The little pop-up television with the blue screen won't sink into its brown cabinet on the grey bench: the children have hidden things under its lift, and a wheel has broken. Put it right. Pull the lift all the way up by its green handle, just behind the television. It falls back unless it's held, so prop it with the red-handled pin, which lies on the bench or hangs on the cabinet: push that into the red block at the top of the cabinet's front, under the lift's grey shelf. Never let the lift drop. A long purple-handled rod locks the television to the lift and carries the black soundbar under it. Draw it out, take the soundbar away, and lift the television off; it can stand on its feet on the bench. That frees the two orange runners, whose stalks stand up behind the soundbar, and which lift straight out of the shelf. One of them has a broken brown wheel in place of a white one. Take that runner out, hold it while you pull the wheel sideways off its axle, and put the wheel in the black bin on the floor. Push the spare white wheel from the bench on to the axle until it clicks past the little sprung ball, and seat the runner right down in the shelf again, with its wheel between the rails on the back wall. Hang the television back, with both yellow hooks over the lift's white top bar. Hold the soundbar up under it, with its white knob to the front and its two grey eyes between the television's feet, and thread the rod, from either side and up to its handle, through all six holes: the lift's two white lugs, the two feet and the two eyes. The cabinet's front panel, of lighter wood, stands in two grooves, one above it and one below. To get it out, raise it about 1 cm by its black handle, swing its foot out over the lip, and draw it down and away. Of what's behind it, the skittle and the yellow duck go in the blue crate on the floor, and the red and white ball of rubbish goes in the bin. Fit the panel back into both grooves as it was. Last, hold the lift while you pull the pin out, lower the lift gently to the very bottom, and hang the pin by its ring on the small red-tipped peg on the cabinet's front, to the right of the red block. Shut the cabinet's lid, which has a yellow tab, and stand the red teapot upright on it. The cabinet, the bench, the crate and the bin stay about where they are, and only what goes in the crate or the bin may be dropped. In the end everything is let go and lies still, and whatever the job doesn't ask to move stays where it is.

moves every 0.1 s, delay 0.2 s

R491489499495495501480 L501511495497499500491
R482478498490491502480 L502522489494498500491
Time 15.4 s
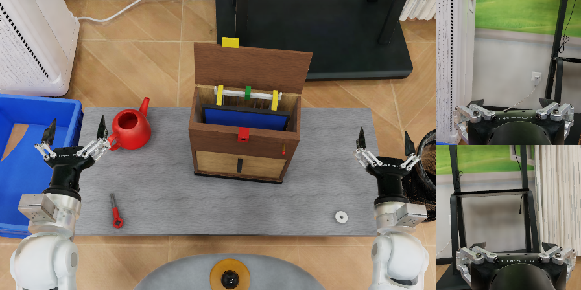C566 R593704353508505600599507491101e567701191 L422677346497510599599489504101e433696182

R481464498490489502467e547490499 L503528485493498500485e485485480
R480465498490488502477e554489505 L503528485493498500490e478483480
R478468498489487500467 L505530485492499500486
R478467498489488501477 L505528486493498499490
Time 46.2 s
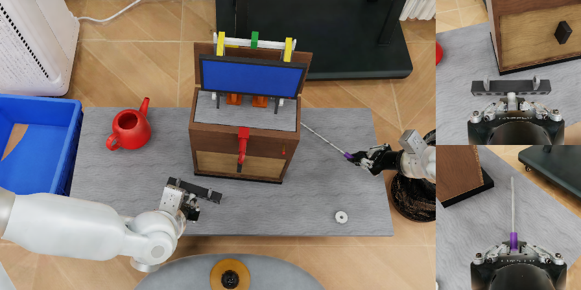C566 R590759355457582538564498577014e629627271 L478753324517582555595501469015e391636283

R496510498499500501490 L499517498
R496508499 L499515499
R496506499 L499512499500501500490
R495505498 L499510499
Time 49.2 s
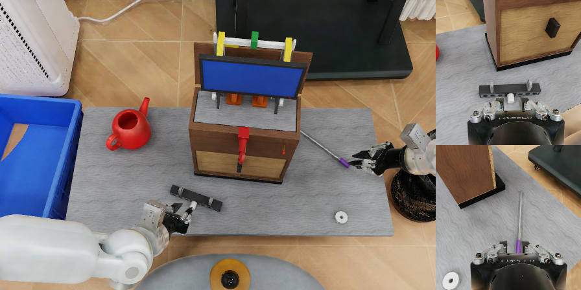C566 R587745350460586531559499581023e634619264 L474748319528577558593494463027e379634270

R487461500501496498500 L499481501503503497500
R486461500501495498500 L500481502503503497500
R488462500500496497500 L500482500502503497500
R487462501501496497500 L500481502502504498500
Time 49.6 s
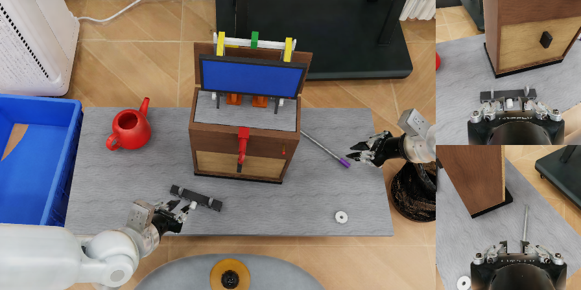C566 R581731349460587528553497585023e636614259 L474741318534573559591491459027e374630263

R487462501501496498500e504495489 L500481503502504498500
R487462500501496498500e504496490 L500481504503503499500
R487462501501496498500 L500481504503503499500
R487462500501495498500 L502481503503503499500e492496482
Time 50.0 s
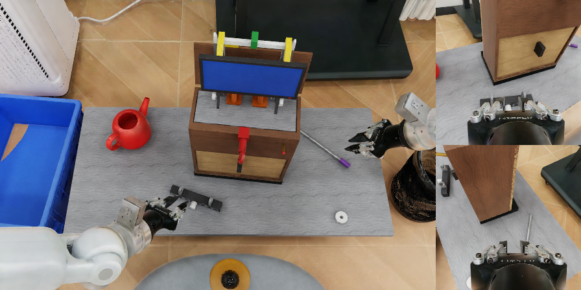C566 R576717348463589525548495588023e637610256 L473734320538570560588491454027e371627257

R488462501501495497500 L500481505503503499500e493497482
R487462501501496497505 L502481503502503499500
R486462501501496497505 L501481505502503500500
R487462500501495497500 L502479506503504499500
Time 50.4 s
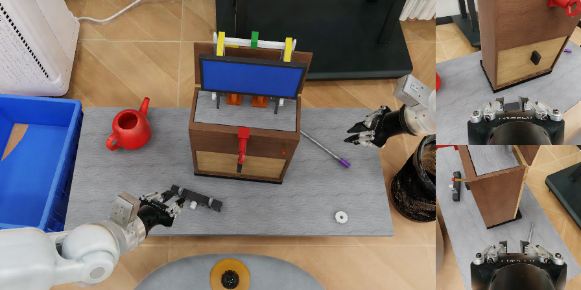C566 R571703347465591522542494591024e637607255 L473727321541568560586492450027e368625251

R487462500501495497500 L501479506503503499500
R487463501501496497500 L500481506503503499500
R487463501501496498500 L502480505503503499500
R487463501500496498500 L499481506503503500500
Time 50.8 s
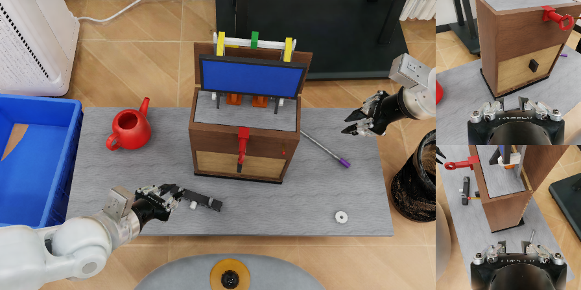C566 R565689346467592519536493593027e635601256 L473720322545566560584493446027e366622246

R487463502500496498500e489473506 L501480506503503499500
R487462503501497498500e488470505 L500480507503503499500
R490463503501497498500 L501480506503503499500
R489464503500497500500 L500480506503503499500
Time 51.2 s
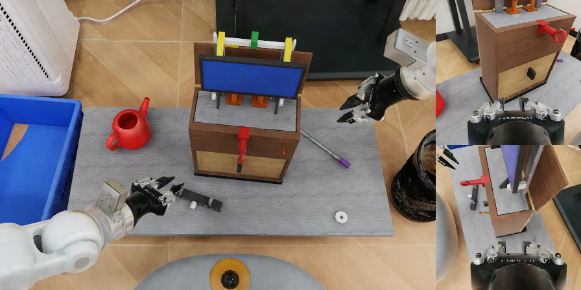C566 R559675346468593516530494595027e632593258 L473713324548564561582494442027e365621240

R487464503500498500500 L500480505503503499500
R486463504500498500500e484472504 L500480506503502500500
R485463504499497501500e482469503 L500480506502502500500
R489465506499498501500 L501480506502503499500
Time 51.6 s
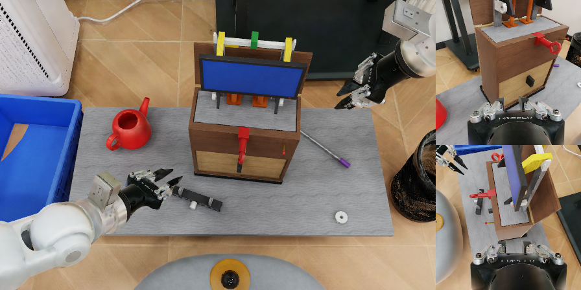C566 R552661346467593513526495597027e627585260 L472706326550561561580496440027e364620235

R488465506499499501500 L500480507503503499500
R486464505499498502500 L499481507503502499500
R485463506500498502500e479473501 L498481507503502499500
R484465507500498503500e476471501 L499481507503502499500
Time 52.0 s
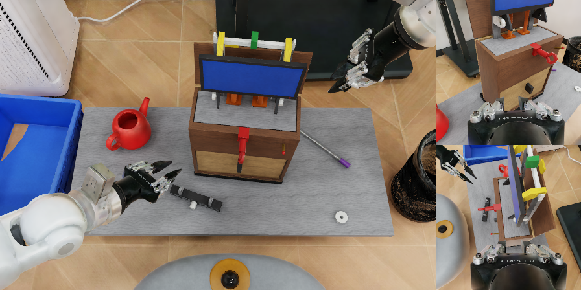C566 R547648346465593509522499598027e620575263 L472699328553559561577497437027e363619231

R485468507500498501500 L498481508503502499500
R478479510500498502500 L498481507503503500500
R470487512500497504500 L497481508503502500500
R471500511500497504500e478491514 L498482507503502499500
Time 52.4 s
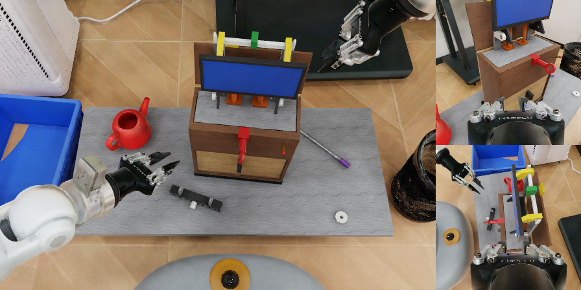C566 R538636349461592507518501598027e612567265 L472692330556557561575498434027e363619228

R477506511501497503500e480490511 L499485506
R485509509 L498488505502501500500
R492504506 L500491503
R493504504500499501500 L499493502
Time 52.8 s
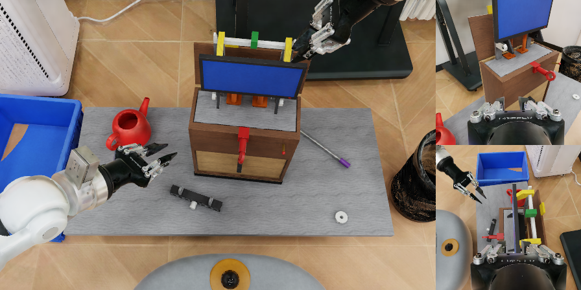C566 R528638353457590505513501599027e605564270 L472687332557554561573499432027e363619226

R492503505e490494503 L500493502
R491504505501499501500e488492502 L500493502501501499500
R495503505 L501494502
R496501505 L499495503
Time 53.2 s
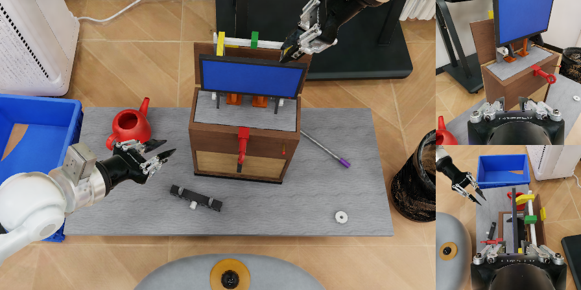C566 R524640354456590504511501599027e602564273 L471685333558554561573500432027e363619225

R495502504500500501500 L500494502
R494502504 L500494501501501500500
R494502504501499501500e492495501 L500494501
R496500503e491493499 L500496502
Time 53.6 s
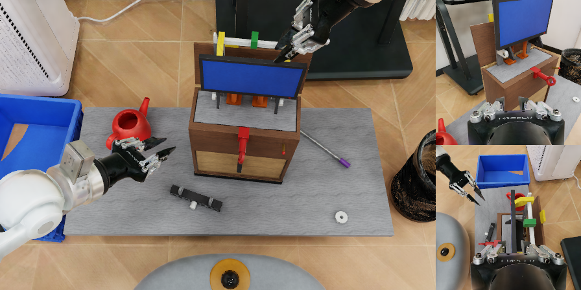C566 R522641355455589504511501599027e599563274 L471683333558553562573500431027e363619225

R502500502 L500497501
R502498502
R501498502
R501498502
